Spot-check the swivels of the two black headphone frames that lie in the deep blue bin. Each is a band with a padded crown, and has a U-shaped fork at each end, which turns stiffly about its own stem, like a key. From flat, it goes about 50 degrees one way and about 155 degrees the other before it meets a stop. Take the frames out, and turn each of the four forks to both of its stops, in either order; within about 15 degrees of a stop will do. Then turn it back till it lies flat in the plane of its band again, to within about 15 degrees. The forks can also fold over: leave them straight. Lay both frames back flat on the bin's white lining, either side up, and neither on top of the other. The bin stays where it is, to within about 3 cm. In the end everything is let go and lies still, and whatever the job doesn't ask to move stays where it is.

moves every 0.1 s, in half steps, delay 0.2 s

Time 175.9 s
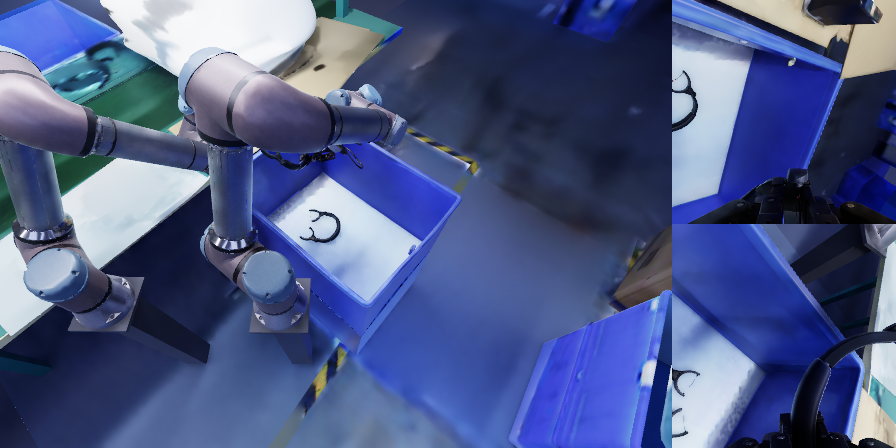C557 R478713450433574492426434513020 L462697470569564534531432566016

L503500495451458477490
L503502495413422458490
L503502495388400447490
L503500497376388440490
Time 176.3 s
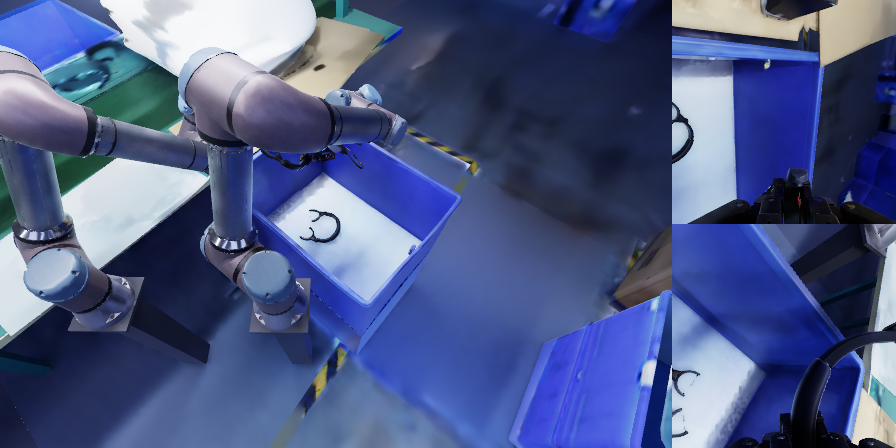C557 R478713450433574492426434513020 L462697471569564534539428557016

L503500497369382438490
L501500498364378435490
L501498498360374434490
L501498498358370432490
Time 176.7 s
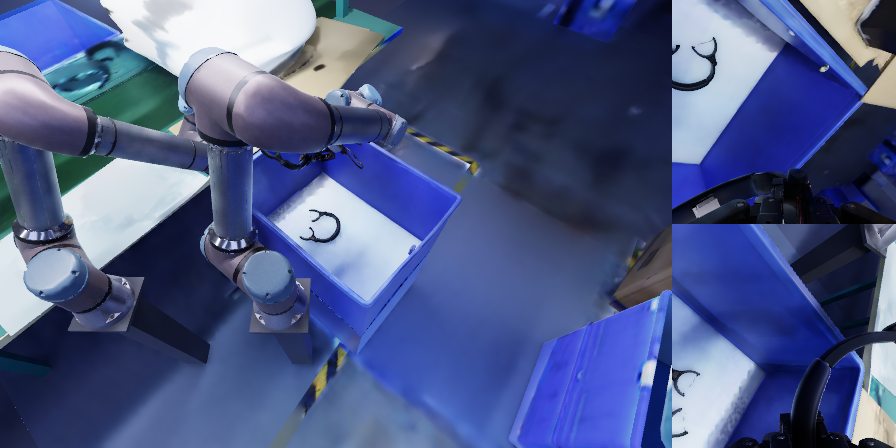C557 R478713450433574492426434513020 L462697470570564533493459591016

L501498498353366429490
L502498500348362428490
L502498500344358425490
L500498500341354424490
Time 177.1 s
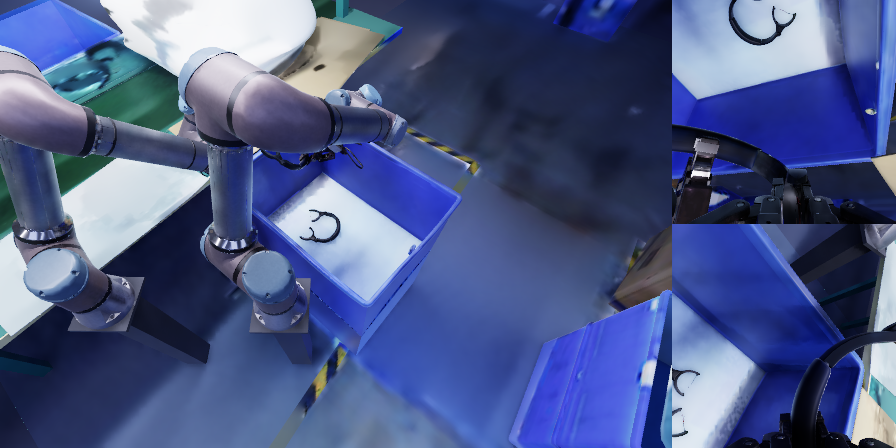C557 R478713450433574492426434513020 L462697470570564533449512585016

L500498500336350421490
L500498500369382438490
L500498500404412454490
L500498500435440469490
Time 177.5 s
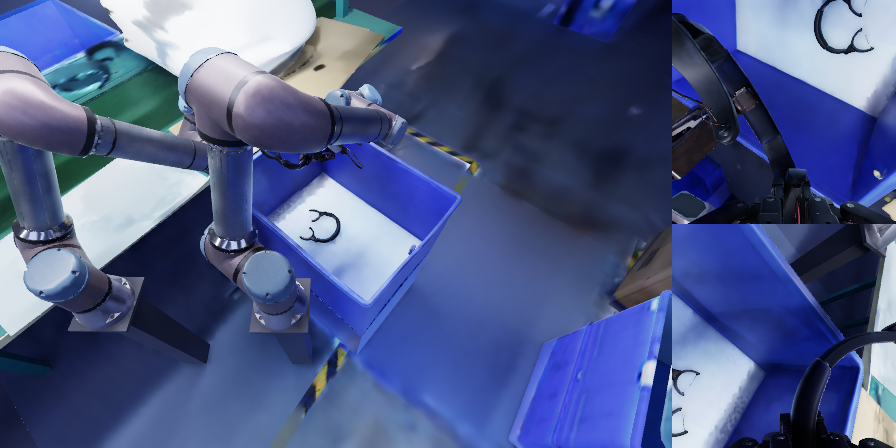C557 R478713450433574493426434513020 L462697470569564533428558539016

L500500500465468482490
L500500500486486493524
L500500500495496497524
R500502510502496501490 L502502493496504499524
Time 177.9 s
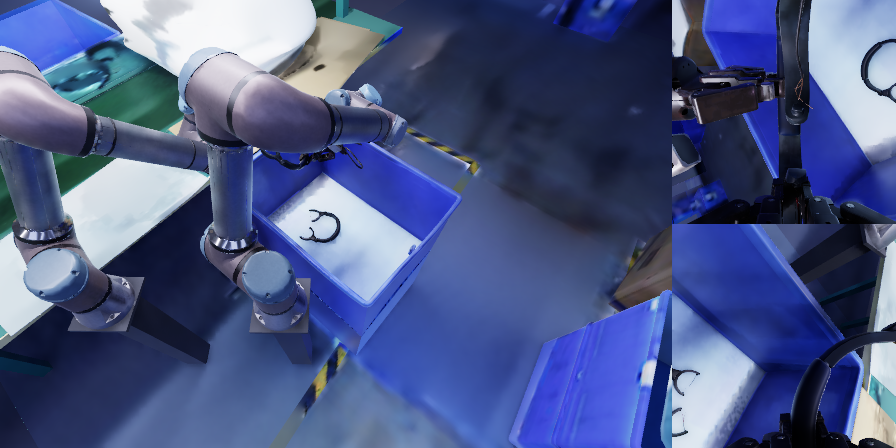C557 R478713450433574493426434513020 L462697470570564533433574497016

R501502520506492501490 L503502487494508499524
R501504547515484502490 L507506469485518499522
R498506568521476503490 L510506456479526499506
R494504594530466503490 L512506439471534499500
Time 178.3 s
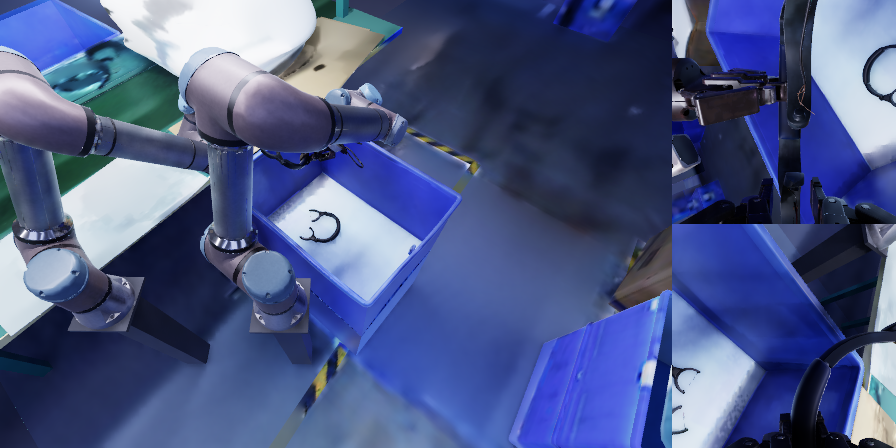C557 R478713451433574493426434512020 L462697469570564532434575496033

R490502610533460502490 L511504427467538498500
R485498615536458503490 L508500424464540497500
R481494614536458503490 L506496422464540497500
R481492597532464503490 L503494435468534497500
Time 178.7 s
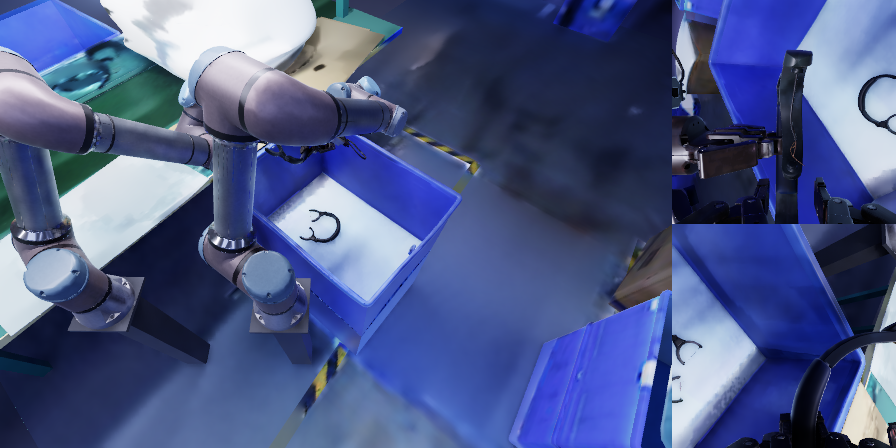C557 R478714461434574492426433495020 L464698462573566515433574496040

R482492579525472502490 L501492446475528498500
R486494553517480502490 L500492465483520498500
R490498533511488501490 L501494479489512499500
R494500518506494501490 L500494490494506499500
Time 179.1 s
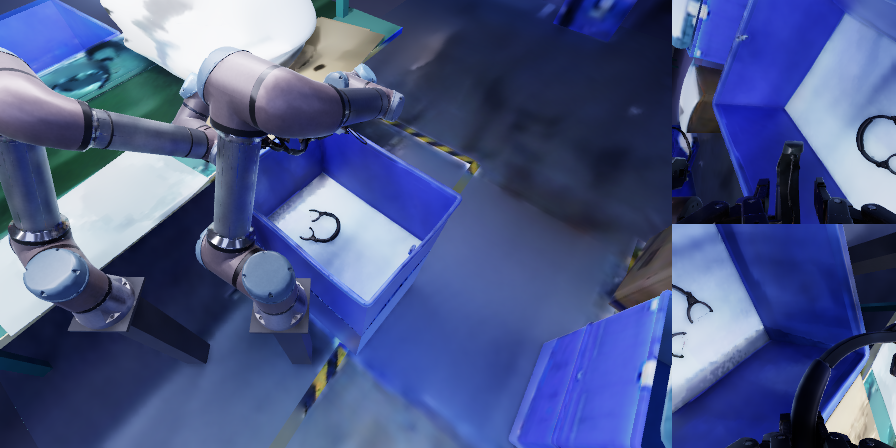C557 R476713473434575492429435475020 L464698454575566495433574496040

R496500509 L501496496
R497502505
R499502502
hold
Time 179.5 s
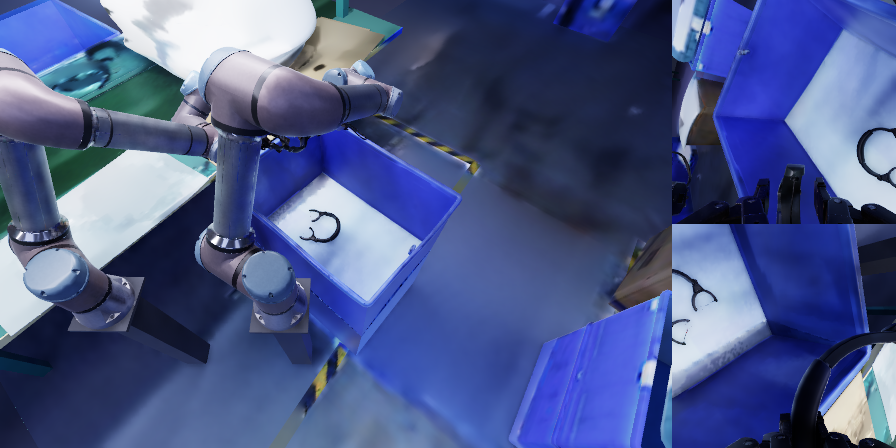C557 R475712476434575493430436470020 L464698452574566490433574496040

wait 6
L500504500502500500500
L498506500504502501500
L500506498504502501460
L500508498504502501460
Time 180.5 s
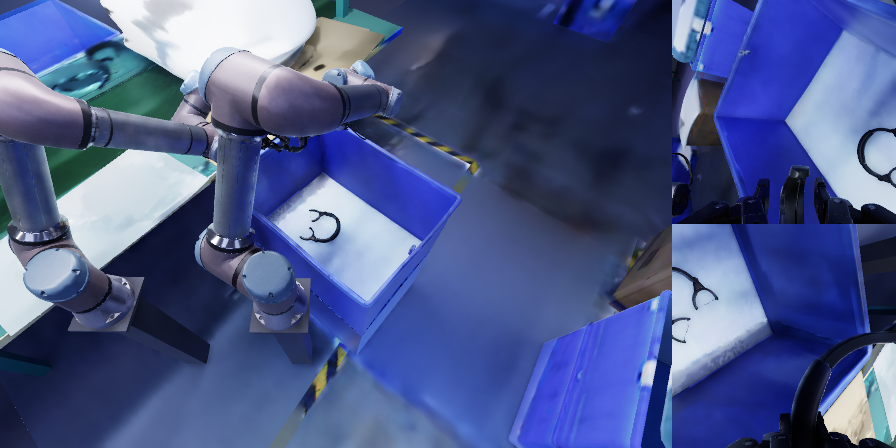C557 R475712477434575493430436469020 L464697452575566490434575496040

L499506496508506500460
L501504496512512499490
L501504496544540495469
L501502498574566492483
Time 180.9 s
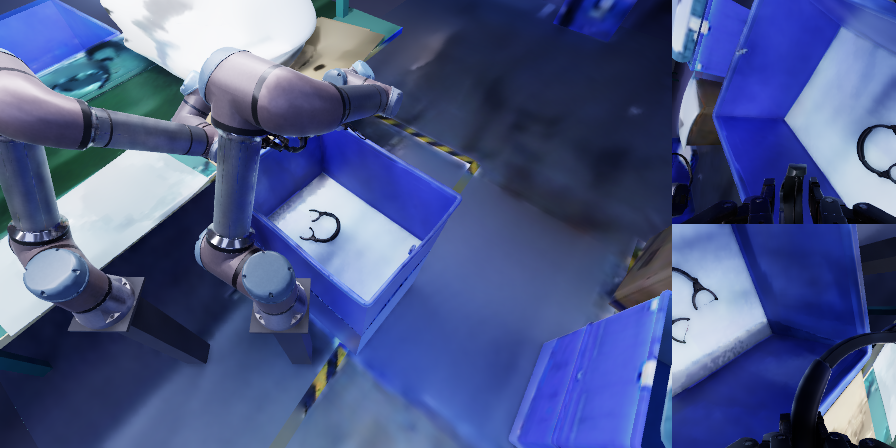C557 R475712477434575493430436469020 L464698453574566491433575498023

L501502498602592487484
L501502498620606485484
L499502496600588488490
L499502496574566492490
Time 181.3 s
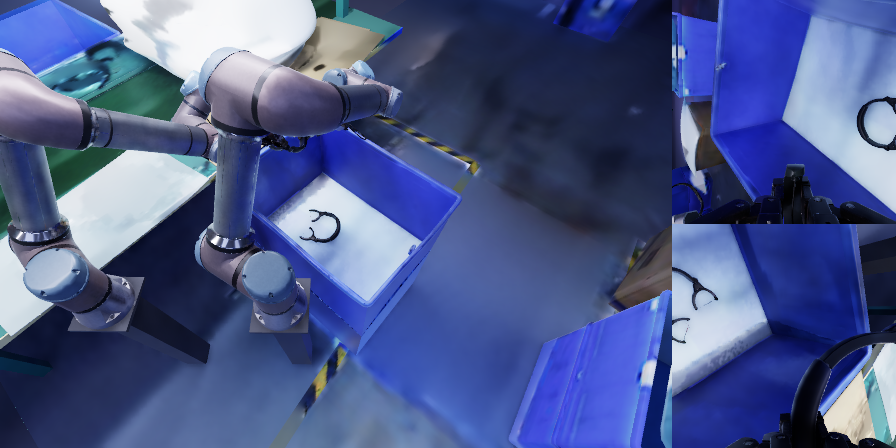C557 R475712476434575493430436469020 L464698452574566491439573532016

L499502496546542495490
L501502496524522498490
L501502498478482503490
L501502498438446507490
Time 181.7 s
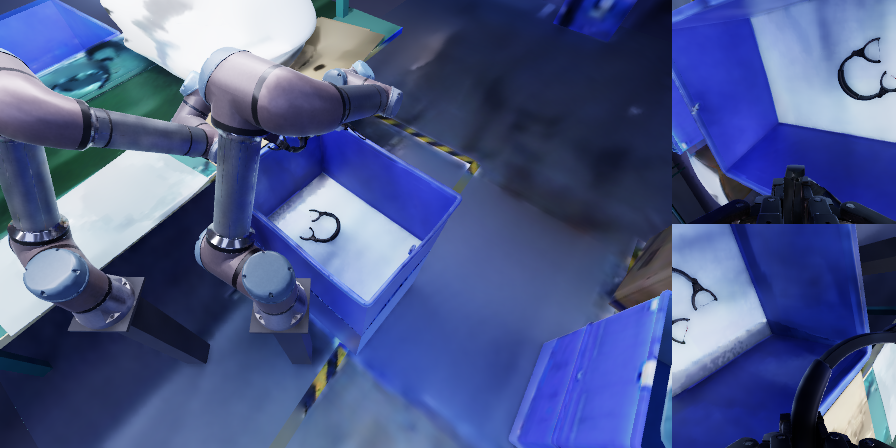C557 R475712476434575493430435469020 L464698453575566491457557570016

L501502498402416512490
L501502498380396515490
L501502498370386516490
L501504498364380517490
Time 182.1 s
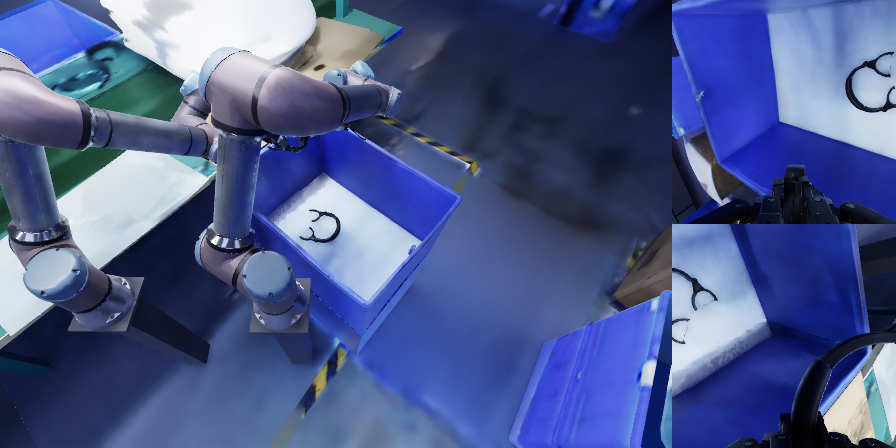C557 R475713476434575493430435469020 L464698452574566491447567552016

L501504498360376516490
L500504498356374517490
L500504498354370518490
L499504496350368519490
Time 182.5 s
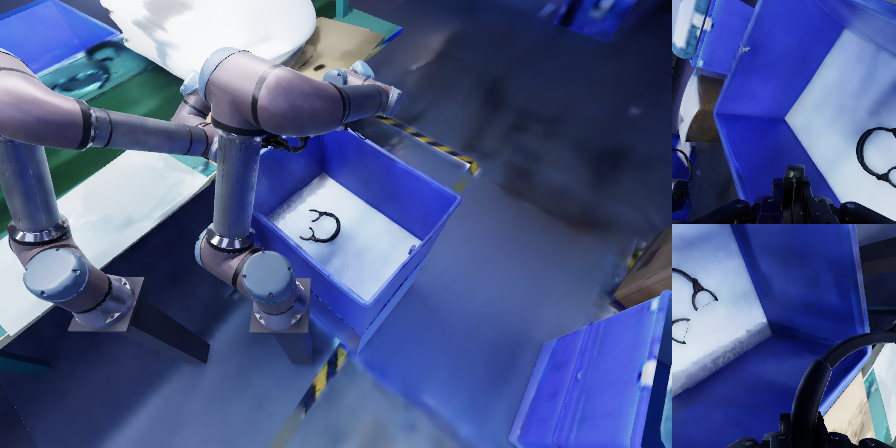C557 R475712476434575493430436469020 L464698453574566491433573486016

L499504496346364518490
L499506496342362519490
L499506496338358519490
L499506496334356520490
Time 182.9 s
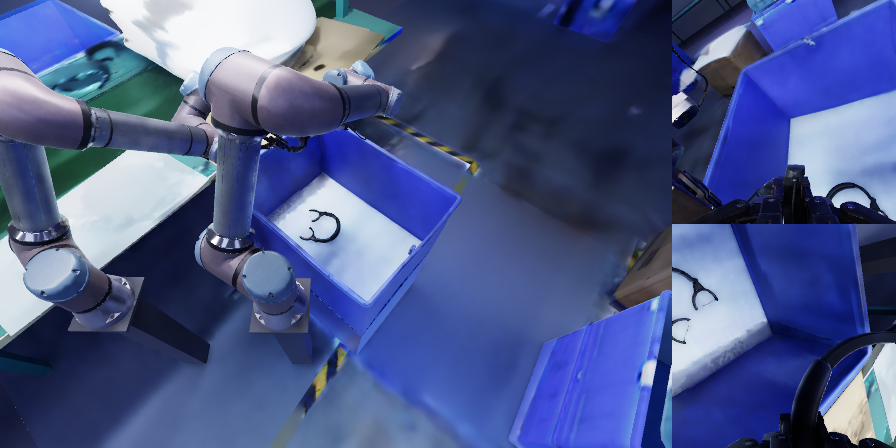C557 R475712476434575493430436469020 L464697453574566492451546426016

L501506496330352519490
L501506496326348520490
L501506496324346521490
L501506496320342522490
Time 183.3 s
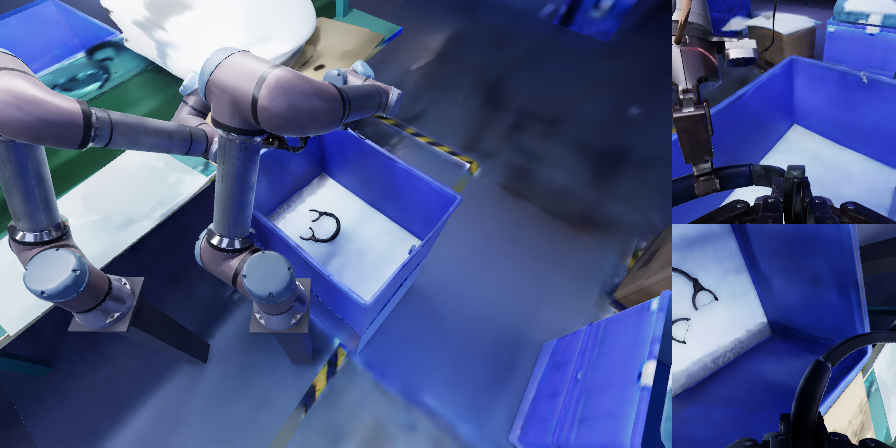C557 R475712476434575493430436469020 L464697453575566492492497400016

L501506494346364518490
L501506494370388516490
L501506494400414512490
L501506494430440509490
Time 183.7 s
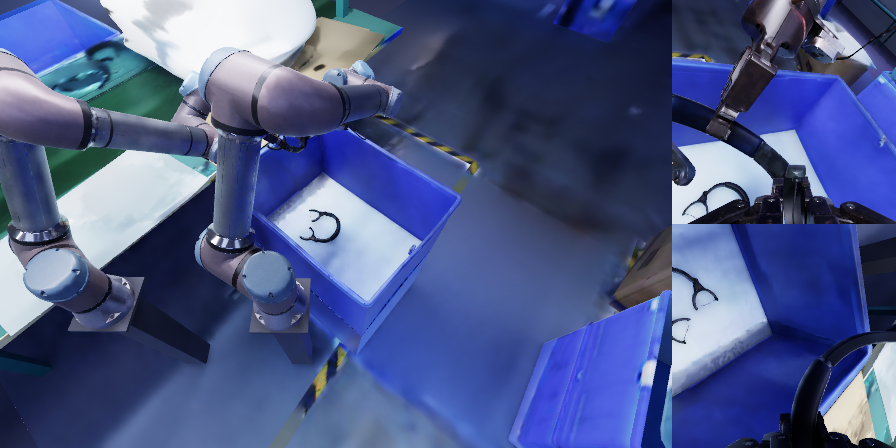C557 R475712476434575493430436469020 L464697453575566492536449422016

L502506493494496501490
L502506493548544494490
L502506493590582490490
L502504493618606487490
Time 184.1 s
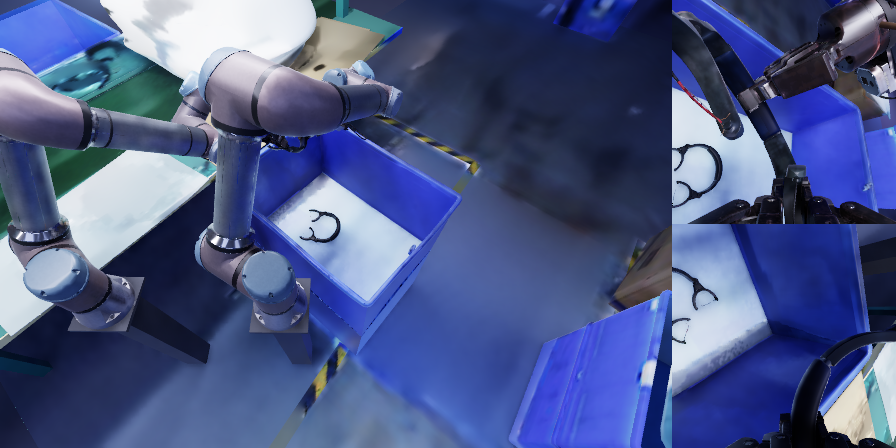C557 R475712476434575493430436469020 L464697453575566492555432452016

L501504494631620486490
L501506494638626484490
L501506494642630483490
L501504496648634482490
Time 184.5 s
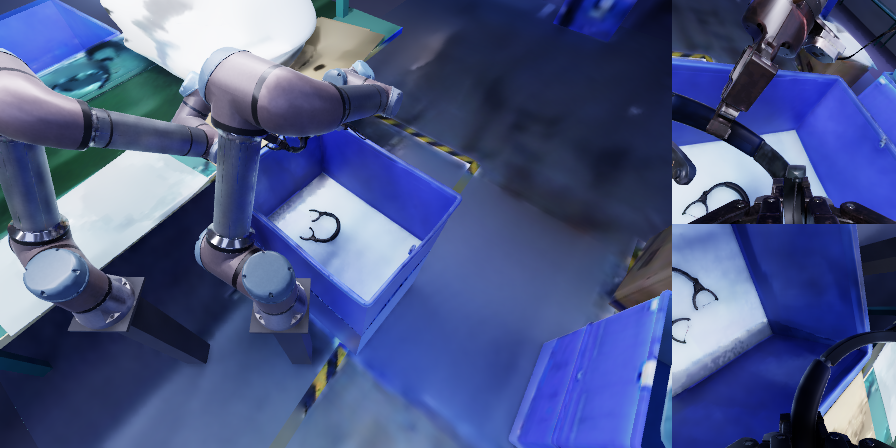C557 R475712476434575493430436469020 L464697453575566492532454417016

L501502496652638481490
L501502496658642481490
L501502496662646481490
L501504496668650481490
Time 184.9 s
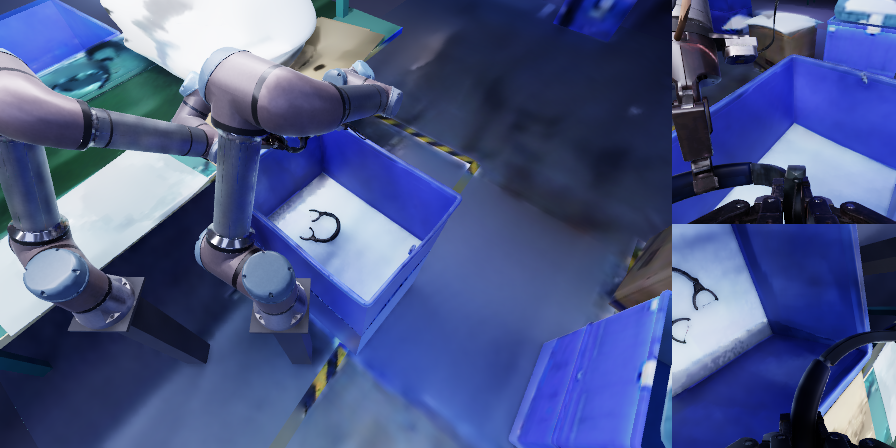C557 R475712476434575493430436469020 L464698453574566491481509402016

L501504498672654480490
L501502498676658479490
L501502498640626484490
L501502498606596488490
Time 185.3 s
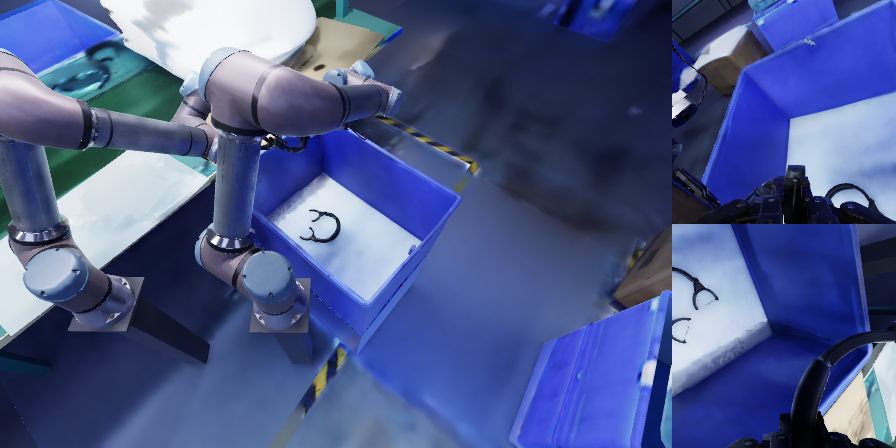C557 R475712477434575493430436469020 L464698452575566491444554437016

L501502498572566492490
L501502498540536496490
L501502498516516498524
L501502498504504499524
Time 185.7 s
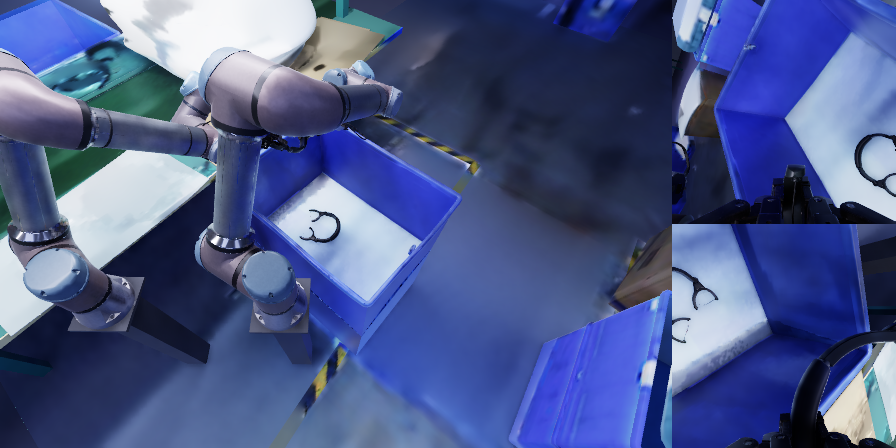C557 R475712477434575493430436469020 L464698452574566491433574491016

L501502498500502500524
L501502498500500500524
L501502498500500500522
L501502498500500500506
